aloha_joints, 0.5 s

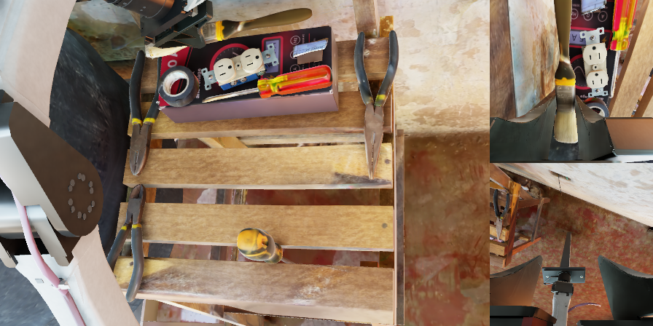R joints -10 86 110 -88 -5 -9, 271 -349 315, 44 0 -90, -1 -100 -1, 87. L joints -16 128 120 -74 27 86, 432 139 119, -2 -47 -88, -97 21 -9, 27. Camera 6 12 685, 37 19 -91, -25 -92 -29
[-0.282, 2.242, 2.086, -1.292, 0.470, 1.501, 0.31, -0.181, 1.493, 1.912, -1.538, -0.085, -0.151, 1.00]

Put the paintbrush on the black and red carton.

[-0.270, 2.249, 2.064, -1.272, 0.524, 1.549, 0.00, -0.181, 1.493, 1.912, -1.538, -0.085, -0.151, 1.00]
